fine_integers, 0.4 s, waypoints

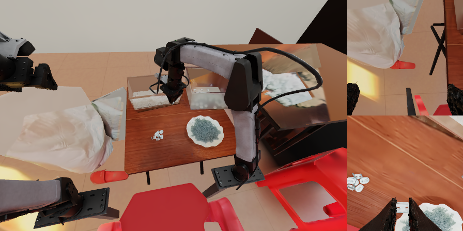R 343 -81 135, 2 2 -100, 52 -85 -1, 16. L 273 348 306, 44 -2 -90, -3 -100 1, 94. Camera -104 28 577, 62 -17 -77, -19 -98 7
34315,-8092,13527,-30070,-8487,-435,1550,27298,34752,30584,30445,-441,7029,9400

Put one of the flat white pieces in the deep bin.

42007,-22140,17553,-31029,-2363,-1929,1242,27291,34748,30588,30443,-442,7029,9400
